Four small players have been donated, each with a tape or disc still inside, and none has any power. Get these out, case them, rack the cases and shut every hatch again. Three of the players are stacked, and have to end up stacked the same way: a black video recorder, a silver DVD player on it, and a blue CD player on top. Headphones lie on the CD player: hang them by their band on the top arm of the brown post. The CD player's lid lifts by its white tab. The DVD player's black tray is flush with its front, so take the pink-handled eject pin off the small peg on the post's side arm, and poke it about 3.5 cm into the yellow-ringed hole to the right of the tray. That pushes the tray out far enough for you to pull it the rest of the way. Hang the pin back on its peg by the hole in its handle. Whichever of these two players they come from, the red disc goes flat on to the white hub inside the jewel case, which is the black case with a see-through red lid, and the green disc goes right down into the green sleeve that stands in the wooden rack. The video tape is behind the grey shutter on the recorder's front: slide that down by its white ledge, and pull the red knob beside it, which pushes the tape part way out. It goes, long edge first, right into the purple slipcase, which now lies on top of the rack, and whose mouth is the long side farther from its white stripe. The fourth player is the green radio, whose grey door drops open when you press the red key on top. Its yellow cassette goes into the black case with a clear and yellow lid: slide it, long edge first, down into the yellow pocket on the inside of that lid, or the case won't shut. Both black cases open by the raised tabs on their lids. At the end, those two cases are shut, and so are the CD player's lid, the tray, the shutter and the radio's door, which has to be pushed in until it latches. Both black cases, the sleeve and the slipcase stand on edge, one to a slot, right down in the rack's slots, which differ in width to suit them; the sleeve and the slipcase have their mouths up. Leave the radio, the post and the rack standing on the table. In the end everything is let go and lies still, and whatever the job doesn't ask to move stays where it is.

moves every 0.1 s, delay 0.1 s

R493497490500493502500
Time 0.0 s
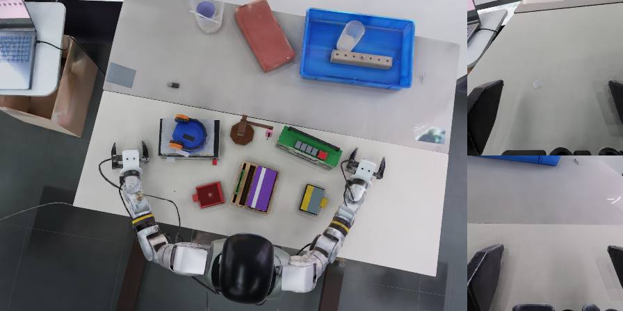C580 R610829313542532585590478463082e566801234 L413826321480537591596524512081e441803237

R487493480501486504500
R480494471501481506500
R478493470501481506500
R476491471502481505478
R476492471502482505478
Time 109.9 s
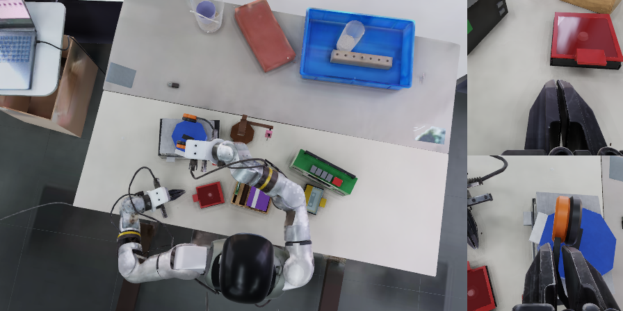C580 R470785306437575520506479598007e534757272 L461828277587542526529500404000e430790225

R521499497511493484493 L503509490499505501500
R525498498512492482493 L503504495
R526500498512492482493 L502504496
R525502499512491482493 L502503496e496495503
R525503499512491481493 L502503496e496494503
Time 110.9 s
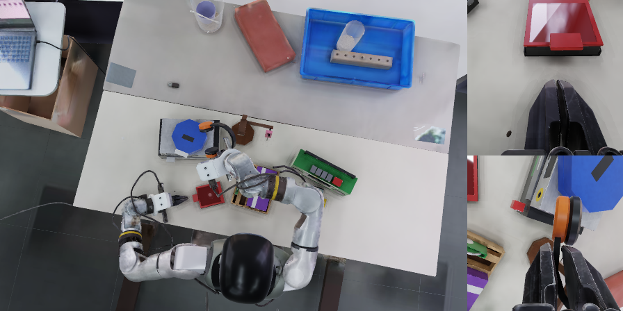C580 R491788303476591535463458583007e543747270 L462830274588543522524500403000e430790226

R524506506512490482493
R523504507512490482493
R523504508512490482493
R522504509512489482493
R523503510512489483493
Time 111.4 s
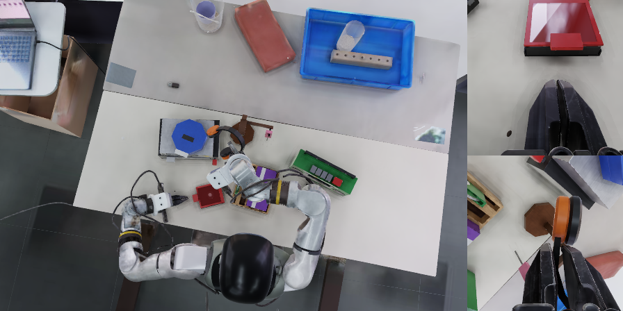C580 R502791305494588546439460568007e546743268 L462830274588543522524500403000e430790226

R520504509511489482493 Le497495503
R519505509510488482493 Le497495503
R516507510509488482493
R514508511508487482493
R512508512508487482493
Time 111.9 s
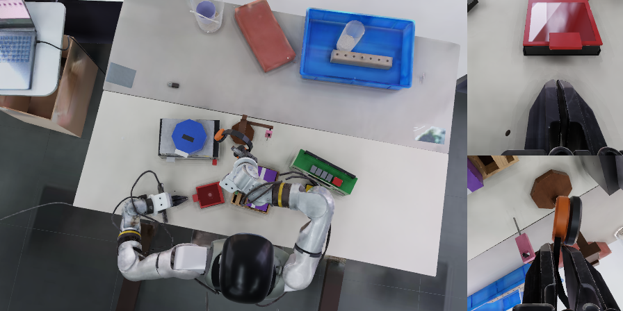C580 R510796308508581558417474549007e546741267 L462830274588543521524499403000e429789227

R511509511507486482493
R507505509505491488493
R505505509505492489493
R504505508505492490493
R504504510505491490493
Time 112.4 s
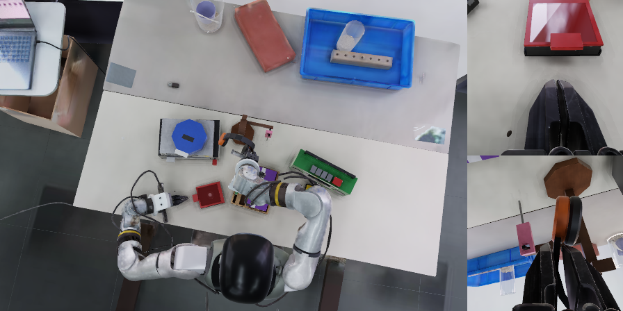C580 R513799309514576563407488535007e544741267 L462830274588543522524500403000e429789227

R504503510505492491493
R502504509504492491493
R503504509504493491494
R504503510504493491493
R503501508504496494493
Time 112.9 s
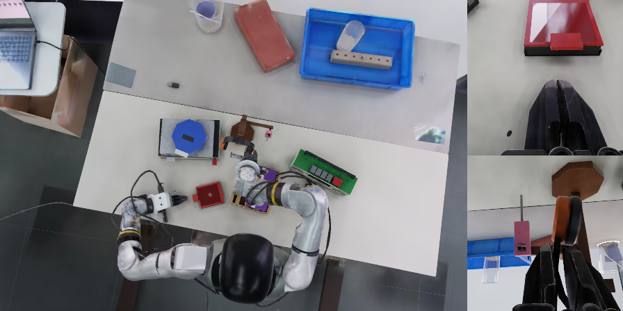C580 R514803311516573567403500523007e542742268 L462830274588543522524500403000e429789227

R502498507503498497494
R501497506
R502496506
R501496506
R501496506
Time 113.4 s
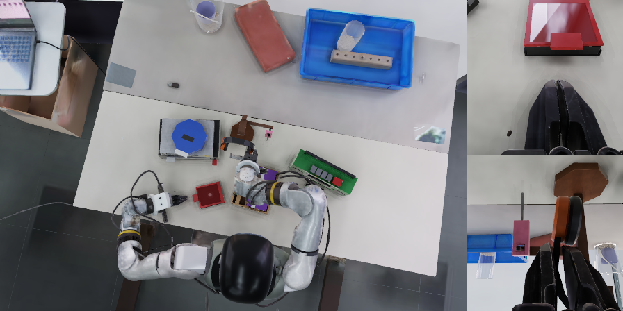C580 R514803312516571568402502521007e542742268 L462830274588543522524500403000e429789227

R501497505
R501498503
hold
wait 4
R502501507500501497494
R504502514499501494493
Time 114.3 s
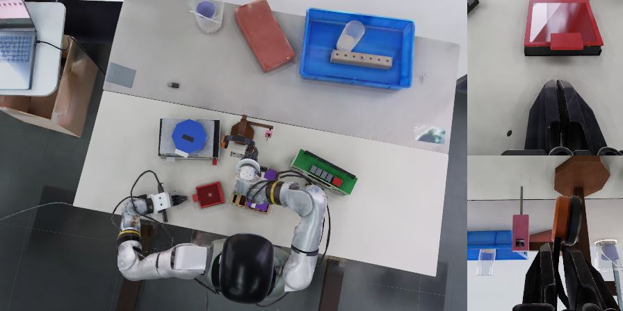C580 R514802314517570569402503521007e541743268 L462830274588543522524500403000e429789227

R506503519499501492494
R506505518498501493494
R505505512498501495494
R505505510499501497494
R504505508
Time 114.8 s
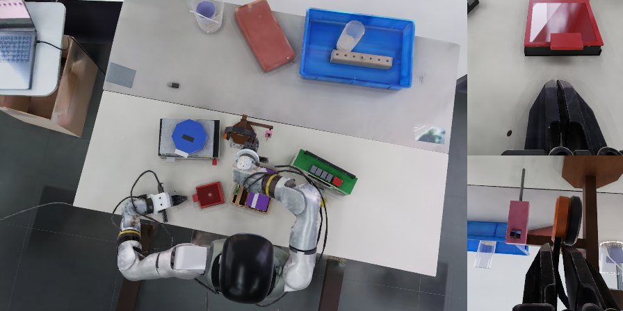C580 R516803321523569569403511522007e538744269 L462830274588543522524500403000e429789227

R503505508
R502504508
R502504506
R501506504
R501507503
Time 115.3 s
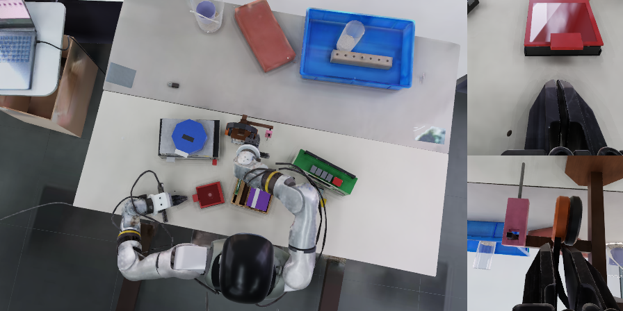C580 R517804323524569569403511522007e537746270 L462830274588543522524500403000e429789227

R501507502
R501505501
R501503500
R500502500
hold
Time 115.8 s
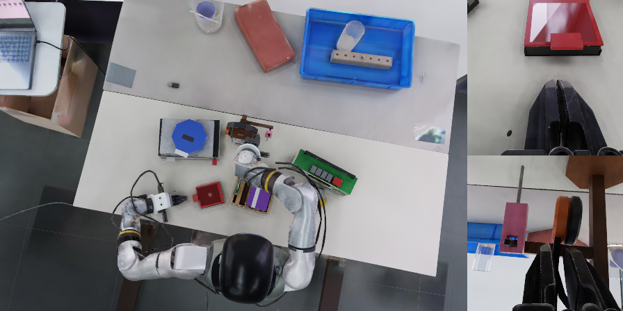C580 R517806324524569568403511522007e537747270 L462830274588543522524500403000e429789227

hold
R500502499
hold
hold
hold
R500500500500501500514 L507500501
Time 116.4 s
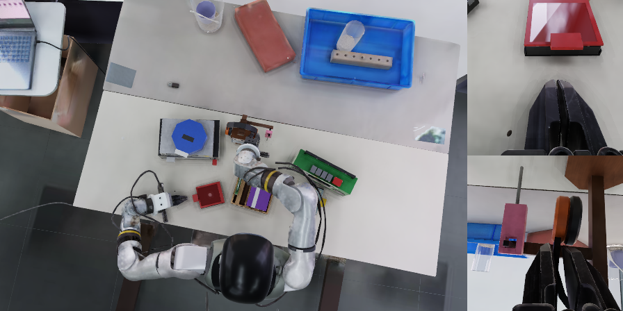C580 R517806324523569568403511522007e537747270 L462830274588543522524500403000e429789227

R500500500500501500513 L515500503500499499500
R501500500500501500509 L519500503
L518501502
R498495493 L512502499
R496488486 L506502499
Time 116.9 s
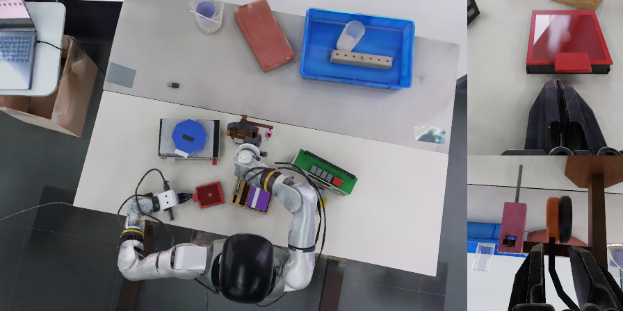C580 R517806324524568569403512523018e538746269 L467830276588542523525500403000e429788227

R496480479498500500500 L503495498
R498476477497500500500 L503489498
R511476483 L504485499
R521477490499499501500 L503484502
R522482495 L503487502
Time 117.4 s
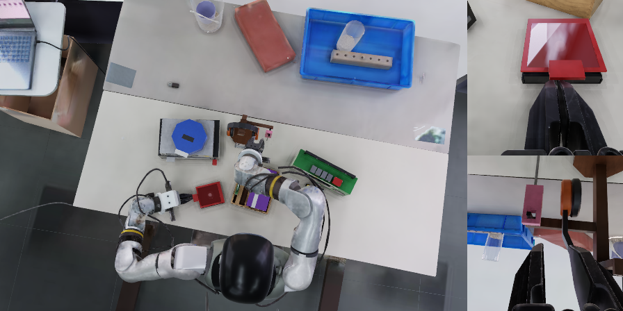C580 R521794318526569568404512524018e542739266 L468827275587543522525499403000e427785226

R509492496499497500500 L506480502
R501499498499497500500 L509473502
L515469504
L519468506
L523471507
